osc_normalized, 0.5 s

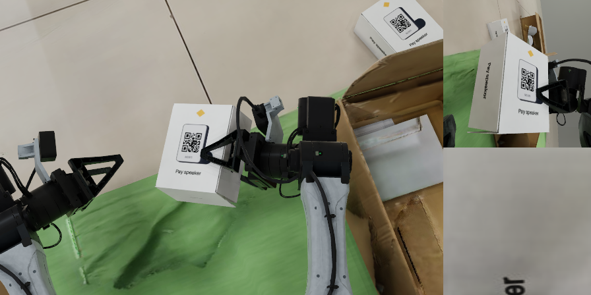R 299 -156 260, 54 71 -44, -26 -36 -90, 75. L 358 12 299, 15 -96 -24, -19 -26 95, 92. Camera 37 -24 1262, 27 -14 -95, -46 -89 0

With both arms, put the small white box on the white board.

[-0.226, -0.253, 0.035, 0.034, -0.016, -0.405, 0.30, 0.002, -0.001, -0.004, 0.005, 0.007, -0.006, -0.99]
